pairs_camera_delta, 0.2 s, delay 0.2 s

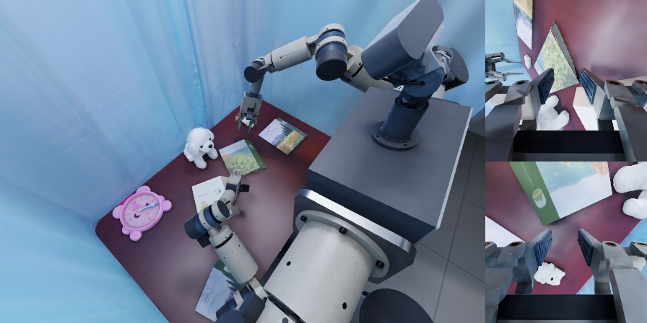R 7 -162 1000, -21 65 73, -98 -12 -18, 38. L -14 71 851, 14 -20 97, -13 97 22, 39. Camera 821, 0 -56 -83

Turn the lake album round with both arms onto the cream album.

R: position x=-2 y=+19 z=+25 rotation rx=+0.1 ry=+0.0 rz=+0.0 grip=-37 | L: position x=+3 y=+6 z=+28 rotation rx=-0.4 ry=-0.1 rz=-0.1 grip=-38
